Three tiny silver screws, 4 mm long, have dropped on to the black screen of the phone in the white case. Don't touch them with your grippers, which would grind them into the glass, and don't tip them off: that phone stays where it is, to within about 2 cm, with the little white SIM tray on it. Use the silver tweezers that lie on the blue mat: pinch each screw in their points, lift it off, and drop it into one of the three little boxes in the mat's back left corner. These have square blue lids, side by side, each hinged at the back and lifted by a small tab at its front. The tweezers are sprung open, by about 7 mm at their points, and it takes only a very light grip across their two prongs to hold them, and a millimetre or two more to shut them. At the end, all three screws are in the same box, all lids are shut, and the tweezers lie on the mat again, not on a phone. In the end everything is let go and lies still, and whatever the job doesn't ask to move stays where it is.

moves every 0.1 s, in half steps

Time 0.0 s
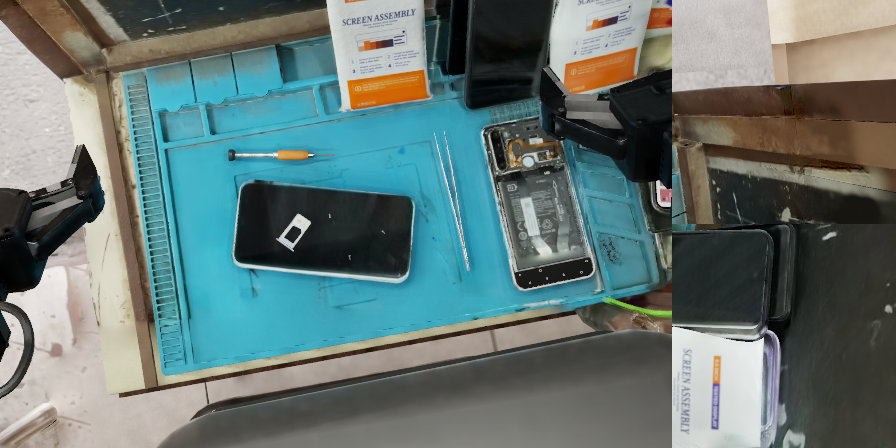C580 R552655312476561576595501530107e585647205 L440653294500558582600498502107e441648181

L521500491491498502500
L543502480484496506500
L566490482483500501500
L561498473477502501500e419494562
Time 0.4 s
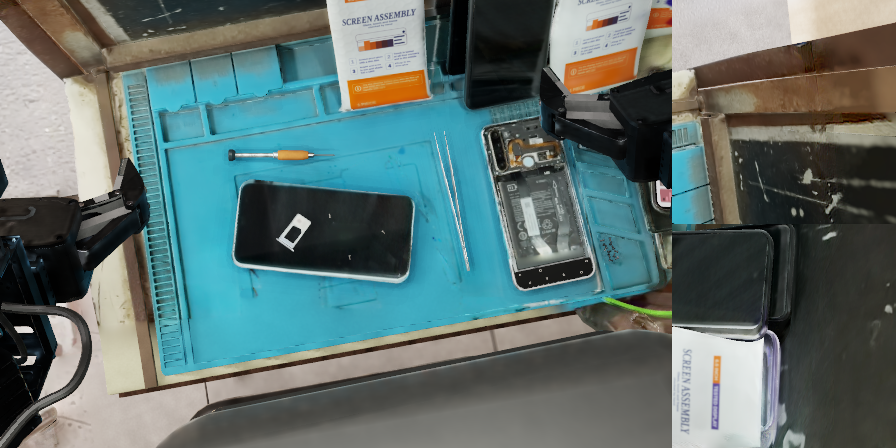C580 R552655312476561576595501530107e585647205 L448654291498563577600500503107e442649185

L561498464469504500500e400486568
L550496466473504499500e409482553
L555502457467504501500e364456553
L564508455463504502500e297402572
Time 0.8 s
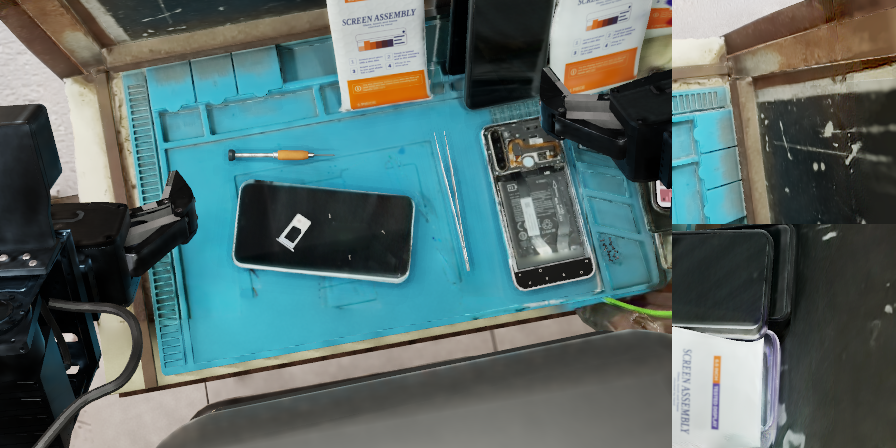C580 R552655312476561576595501530107e585647205 L459652286500574567600498503107e423643196

L569516455464510504500e287356610
L542514465477508506500e358382589
L536510468481506508500e402378610
L555504470480506504500
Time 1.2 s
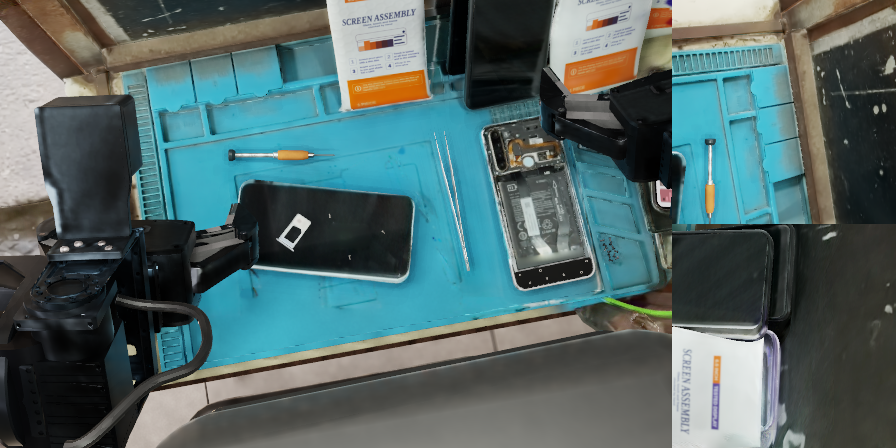C580 R552655312476561576595501530107e585647205 L470654279502584554600498500107e396622215

L564500468477508506500e466366669
L540500480482506507500e486396626
L536500478484504508500e506400623
L540498482485506507500
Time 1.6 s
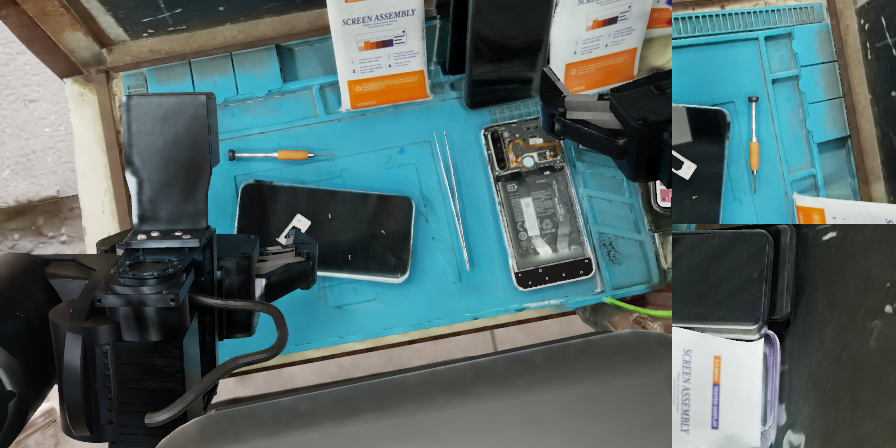C580 R552655312476561576595501530107e585647205 L480655274502591541600499497107e394604238

L541496484488508505500
L534498490490504503500
L528498490491502502500
L516498497
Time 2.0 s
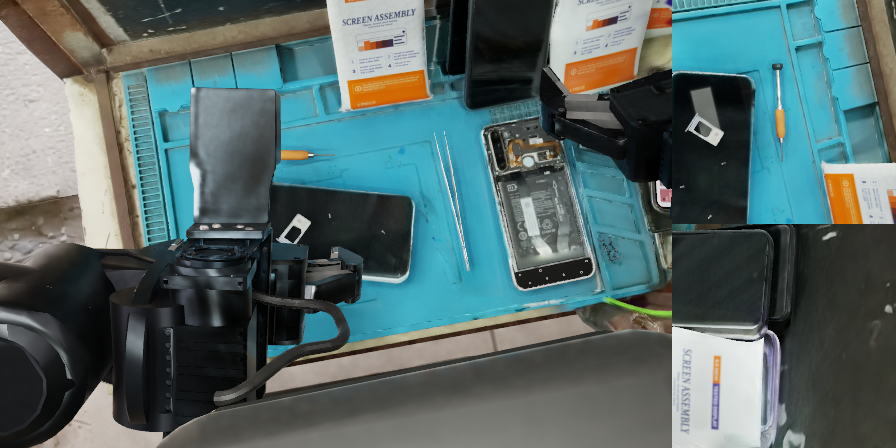C580 R552655312476561576595501530107e585647205 L486654271502594534600500495107e400598250

L513500497496502501500
L513502494493502501500e516470528
L515500496e516462531
L509498498498502501500
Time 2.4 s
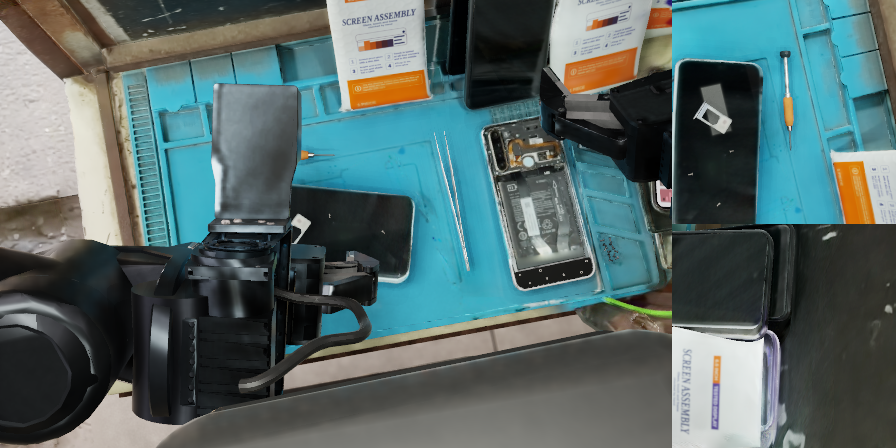C580 R552655312476561576595501530107e585647205 L489654270502595531600500494107e403594255

L509498495
L510500497497500500500e516470523
L510500497496500501500e517462527
L504498499
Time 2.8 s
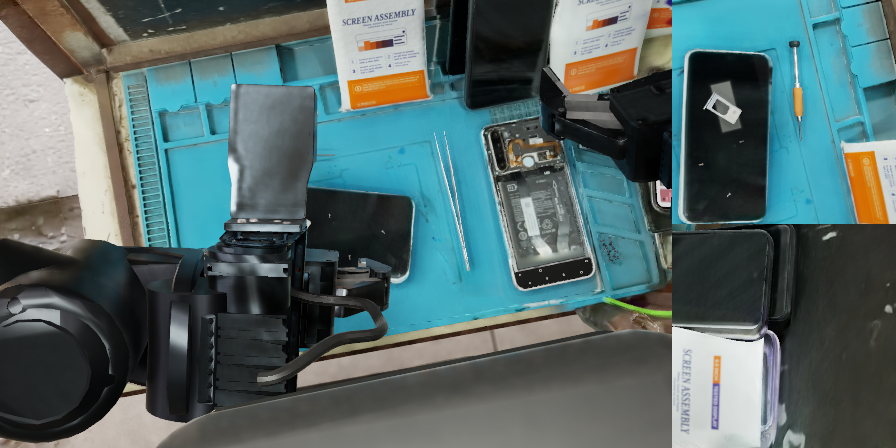C580 R552655312476561576595501530107e585647205 L491654269502596528600500493107e405589259

hold
Le505488506
Le504488505
hold
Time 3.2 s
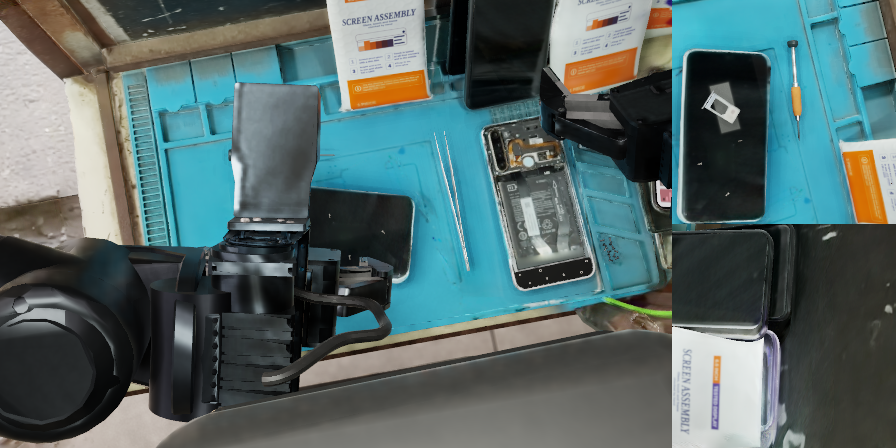C580 R552655312476561576595501530107e585647205 L491654269502596528600500493107e406587260

hold
hold
L521506506500496500460
L539514512500494500460
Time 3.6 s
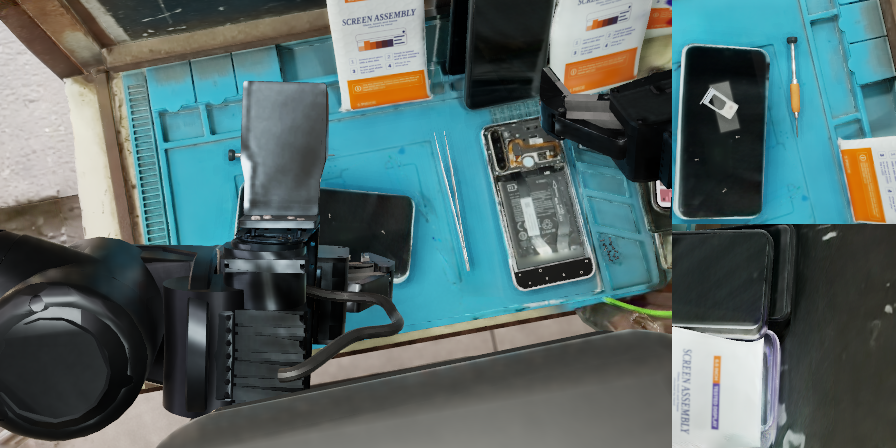C580 R552655312476561576595501530107e585647205 L494655270501596528600501495089e409588262

L555522516500492500460
L561528520500490500460e578498550
L557526518500492500460e574486545
L551524520501492502470
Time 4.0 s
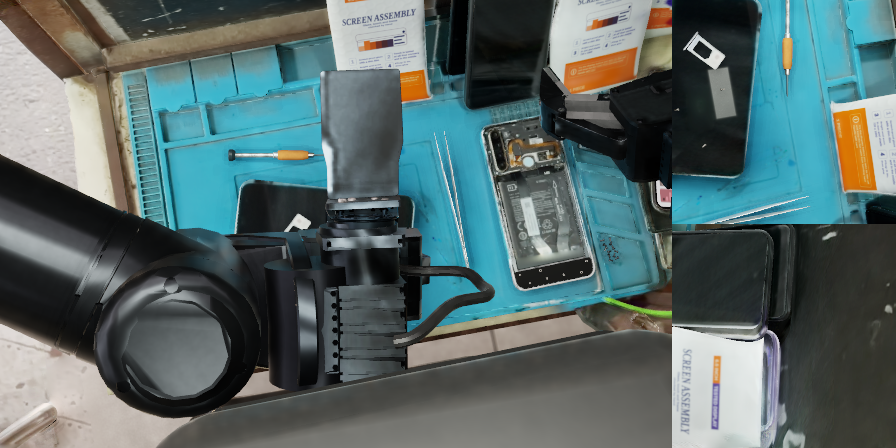C580 R552655312476561576595501530107e585647205 L504659273500596528600500500038e422589270

L558530522503490500486
L552530516500490500500e571502526
L551534515500490500500e572498524
L552536525504490502500
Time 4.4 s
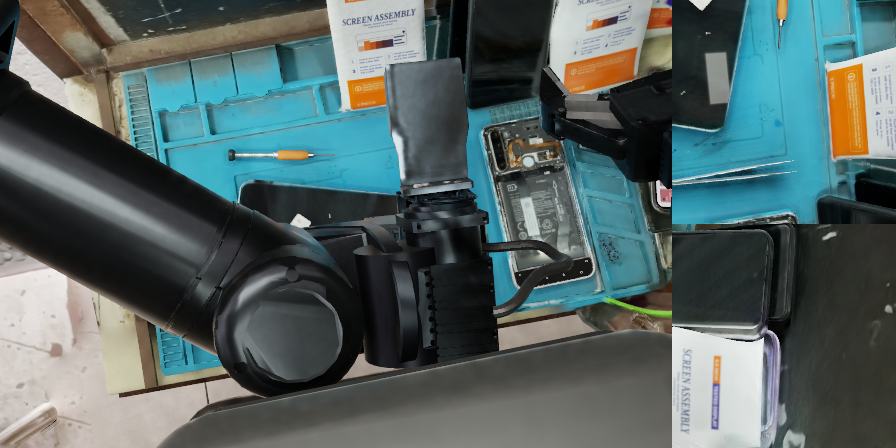C580 R552655312476561576595501530107e585647205 L517666277497596529600500509024e437591275

L548536517501492502500
L539538512500492500500
L532538510500492500500
L526536509500494500500e540514501
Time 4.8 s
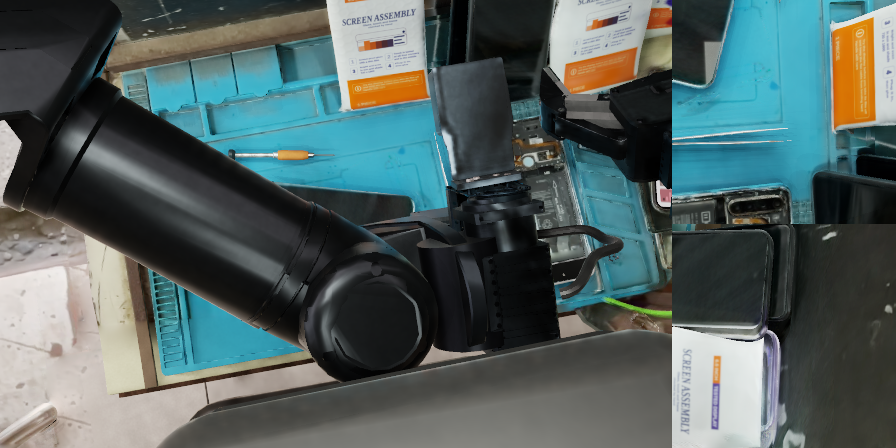C580 R552655312476561576595501530107e585647205 L525673279496596529599500514024e447596276

L522530508500494500500e531510500
L515522508
L508516504
L505514503501498502500
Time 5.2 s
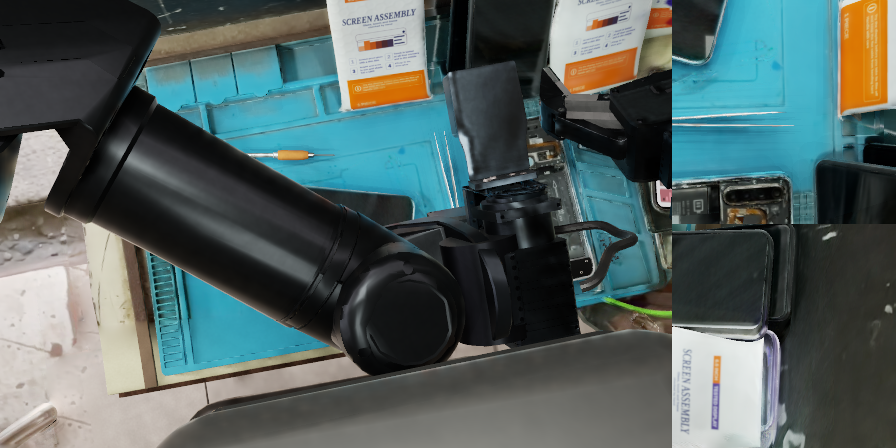C580 R552655312476561576595501530107e585647205 L527677281495596529599501516024e451599275

L503514503
L503516500499496498500
L503512503
L503512503
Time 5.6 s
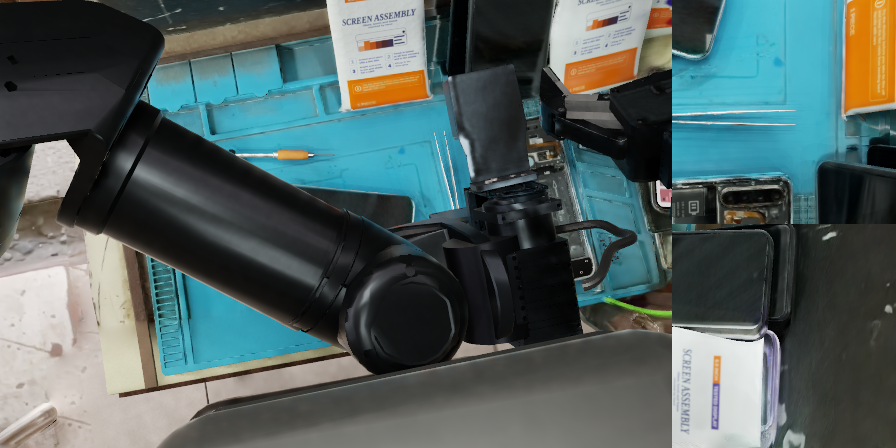C580 R552655312476561576595501530107e585647205 L528680281495596529598500518024e451603274

L501512502
L501512502501498502500
L501508502
L502504499
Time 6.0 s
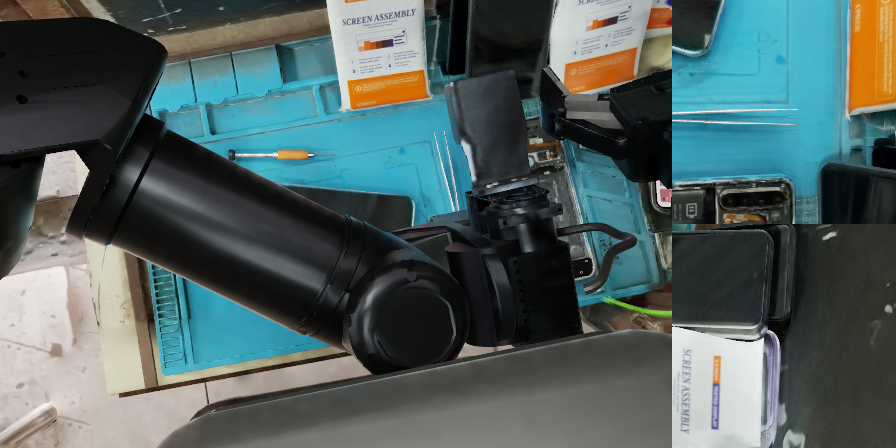C580 R552655312476561576595501530107e585647205 L528681281494595529598501519024e451605273

hold
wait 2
L499502506
L501504510
L499506511
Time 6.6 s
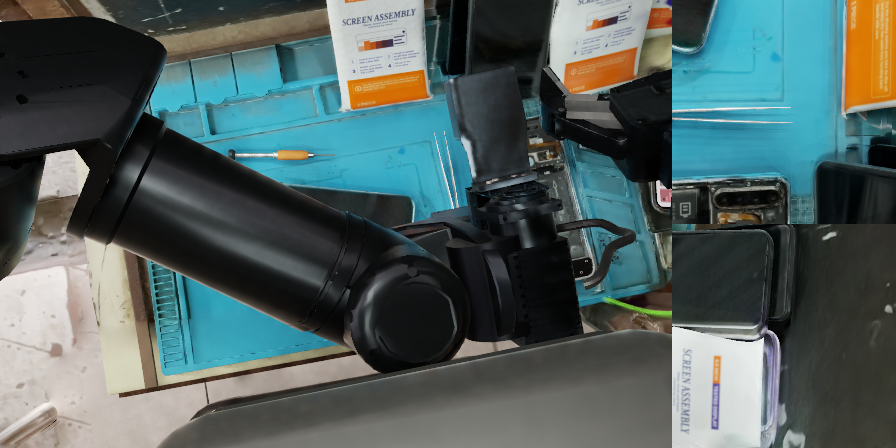C580 R552655312476561576595501530107e585647205 L528682282494595529598501519024e451605273

L501506510
L501506510
L501506510
L499506508
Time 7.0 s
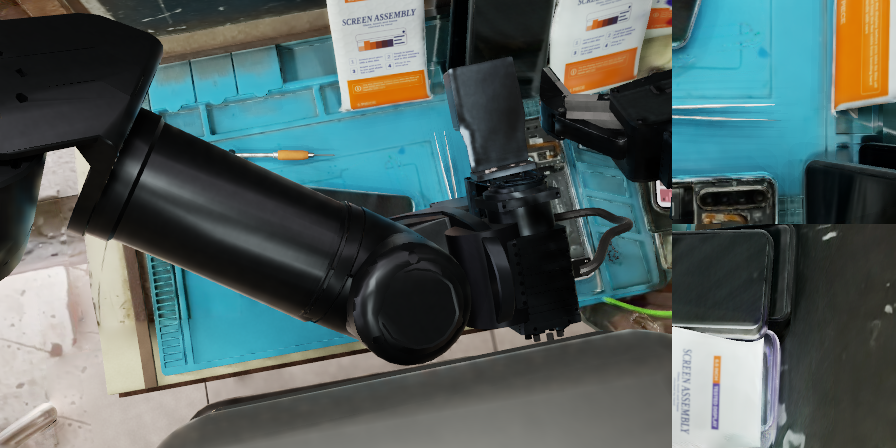C580 R552655312476561576595501530107e585647205 L528683284494595530598501519024e451606273

L499506508
L499508506
L500510503
L499512498
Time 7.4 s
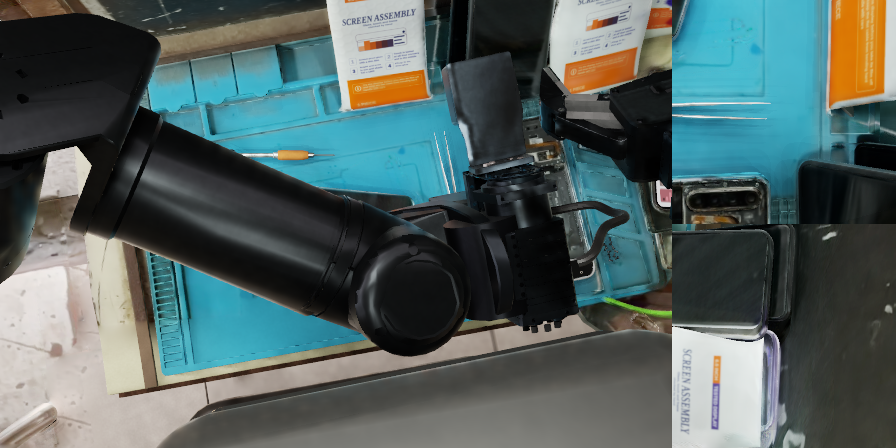C580 R552655312476561576595501530107e585647205 L528684285494595530598501519024e451606273

L500510497
L499508498
L500508500
L500508500
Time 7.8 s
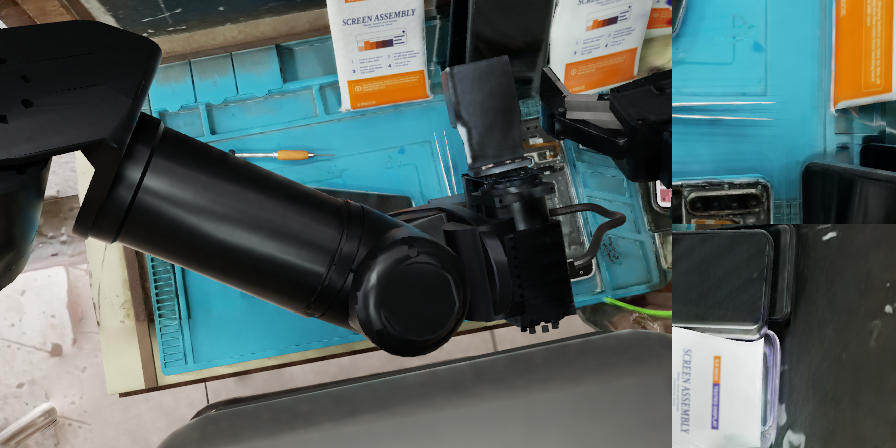C580 R552655312476561576595501530107e585647205 L528686285494595529598501519024e451607272

L499506498
L500506497
L500506500
L500508500
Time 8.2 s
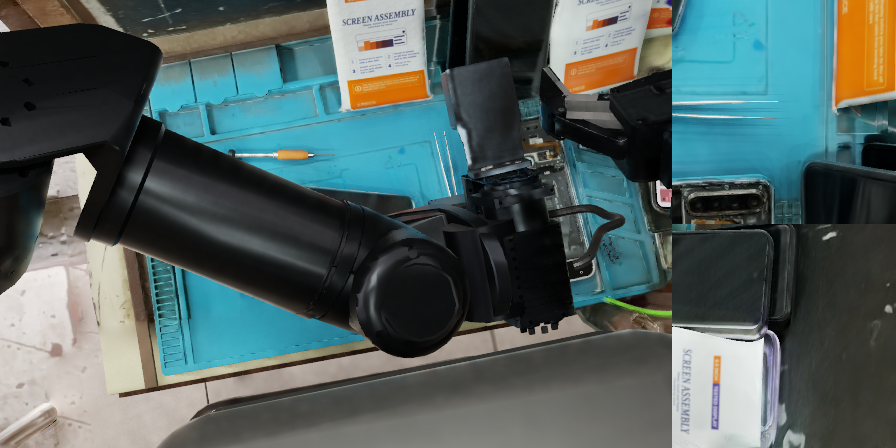C580 R552655312476561576595501530107e585647205 L528687285494595530598501519024e451608272

L500500500
L500500500
hold
hold
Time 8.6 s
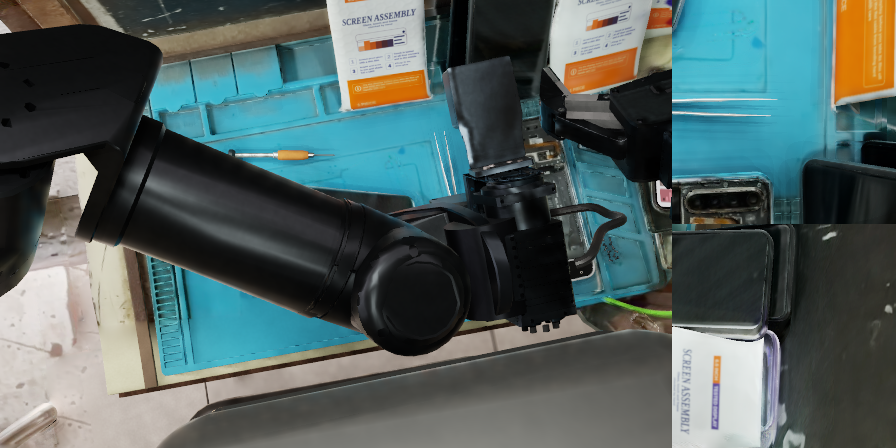C580 R552655312476561576595501530107e585647205 L529687285494595530598501519024e451608272

hold
hold
L497500497500500500477
L496500493500500500477
L495500494500500500487
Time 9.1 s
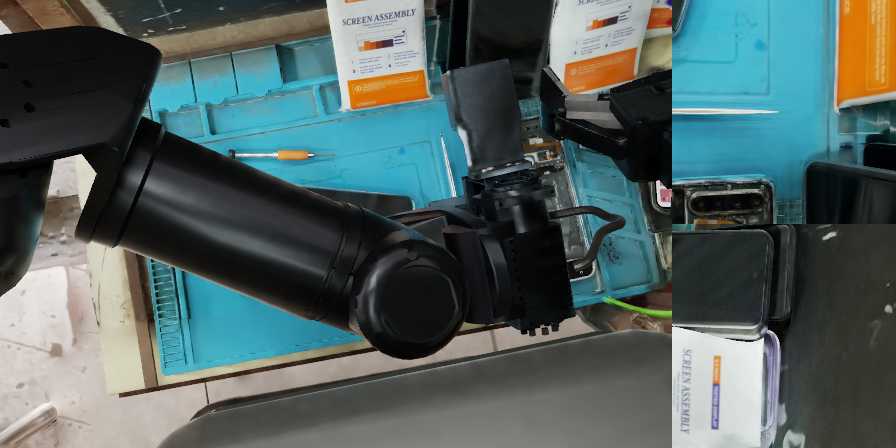C580 R552655312476561576595501530107e585647205 L528686285494595530598501519004e451608272

hold
L492484499
L486468499
L464460504
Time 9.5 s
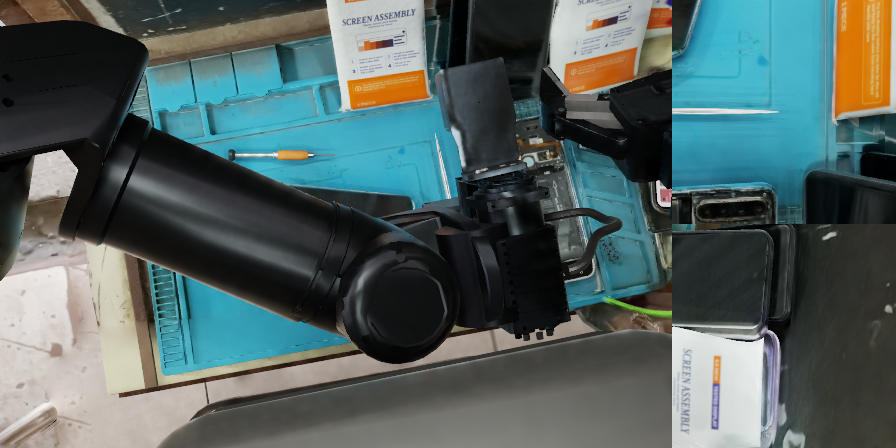C580 R552655312476561576595501530107e585647205 L526683284494595529598501518004e448606272

L444462505497500497498
L440466503
L440474503496500498498
L433480501
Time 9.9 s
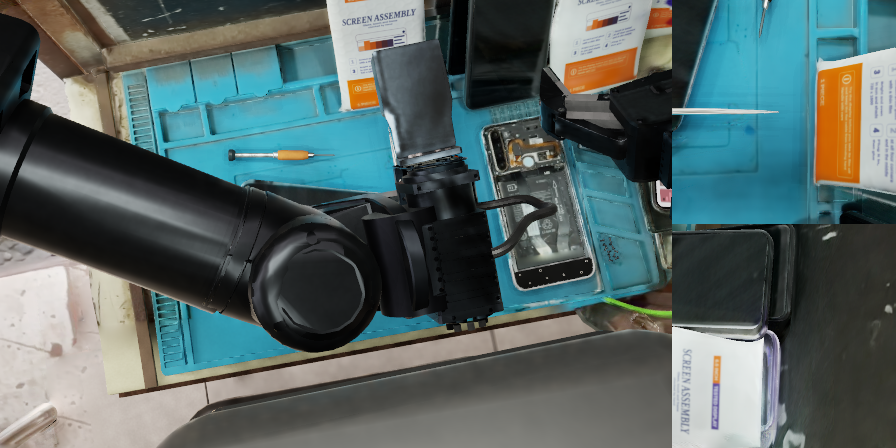C580 R552655312476561576595501530107e585647205 L514677284495596526598500518004e435601271

L434484505497498500498e438458494
L434488502494500499498e441456492
L429490505494500499498
L433492507
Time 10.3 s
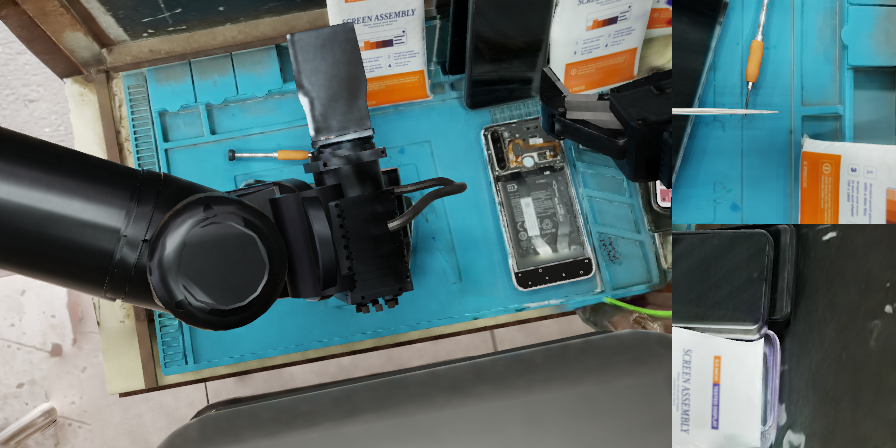C580 R552655312476561576595501530107e585647205 L500675284496597522598500518004e422594268

L436496504497500500498
L430500504494500499498e440464472
L433500504e447466474
L433502507497500500498
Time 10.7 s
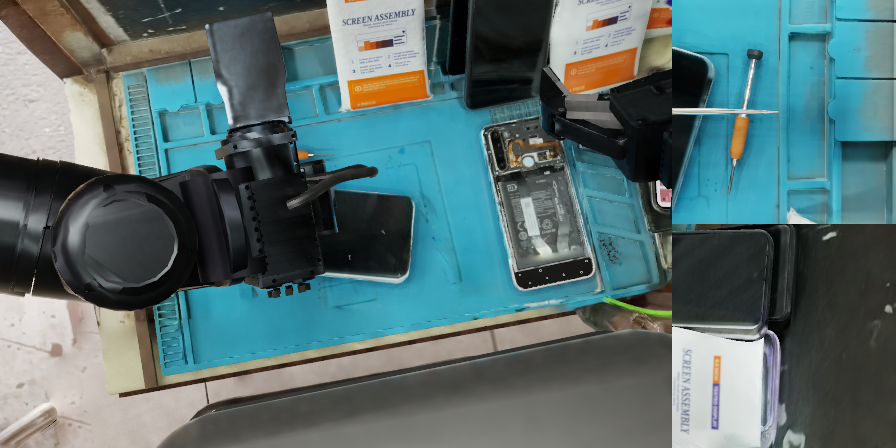C580 R552655312476561576595501530107e585647205 L487676284496598519598500518004e411589263

L430506506496500498498
L431508508494498499498
L441512510
L451516510
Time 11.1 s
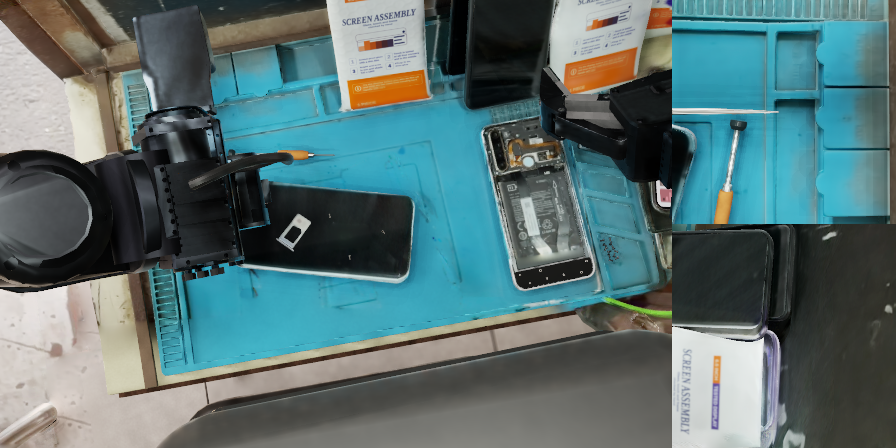C580 R552655312476561576595501530107e585647205 L475678285497599516598500518004e403586257

L458516509
L467512507
L474508506
L481506505
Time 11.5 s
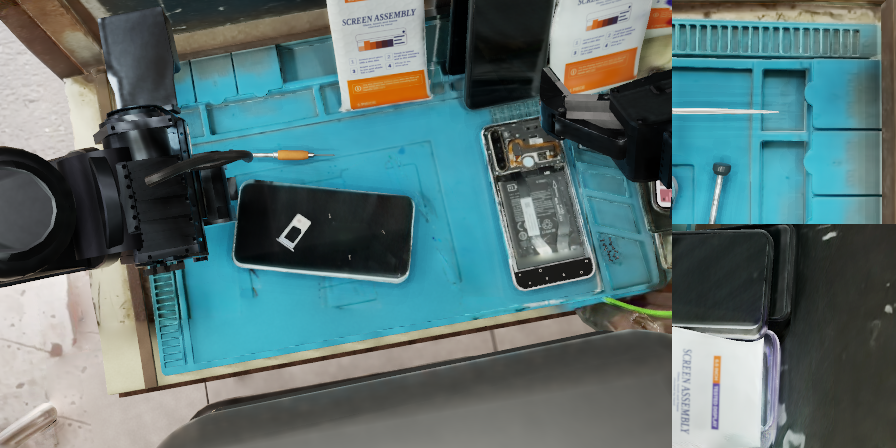C580 R552655312476561576595501530107e585647205 L469680286497599516598500518004e399585253

L487508506e492510491
L489510506e495512491
L493510504
L494510505
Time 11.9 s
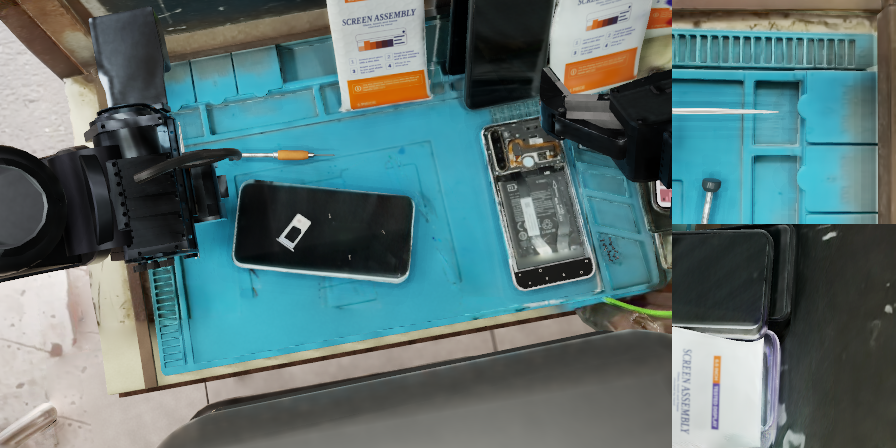C580 R552655312476561576595501530107e585647205 L468682287497599516598500518004e399587252

L494510505
L493510504
L496506501
hold
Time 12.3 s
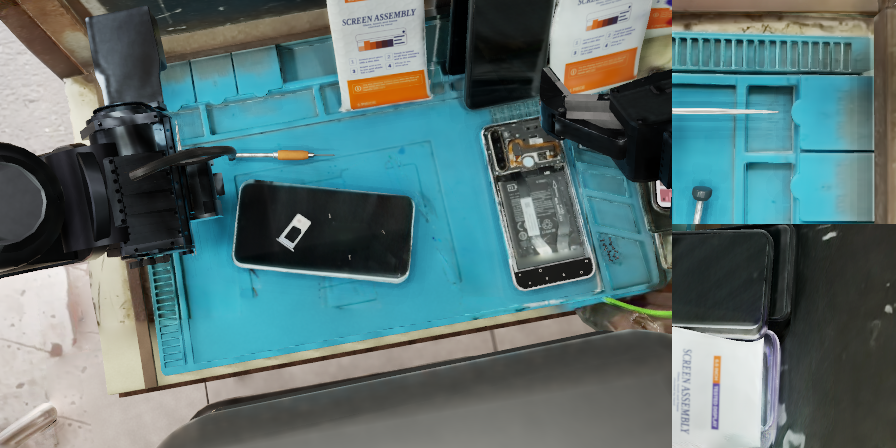C580 R552655312476561576595501530107e585647205 L467683288497599516598500518004e399587252

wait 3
L499502506
L497504513497500500498
L499502514
L500496516
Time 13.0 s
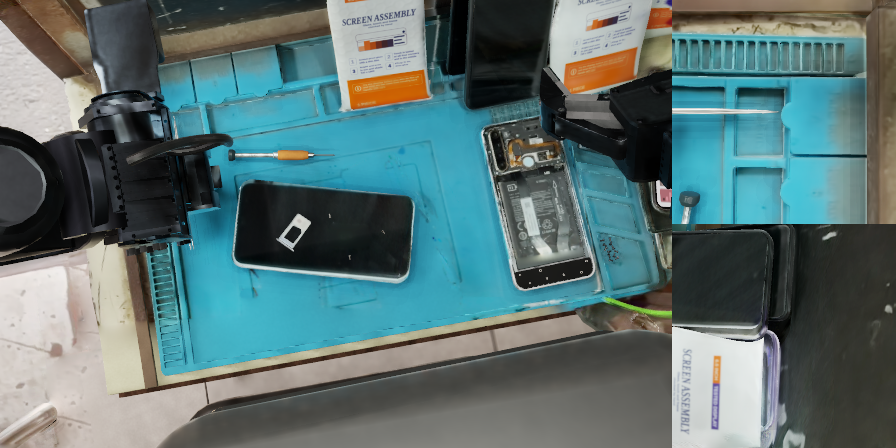C580 R552655312476561576595501530107e585647205 L466684290497599515598500518004e399587253

L502490509506500501498
L502486506508500501498
L501486504511500501498
L498488507514500501498
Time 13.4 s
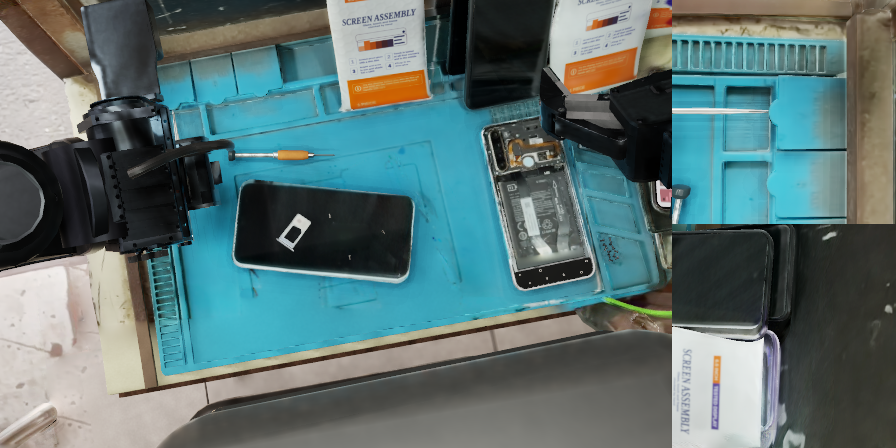C580 R552655312476561576595501530107e585647205 L466682291496598522598500518004e398587252

L499492506514500504498
L499492506514500504498
L501492507511502501498
L499492508510500502498
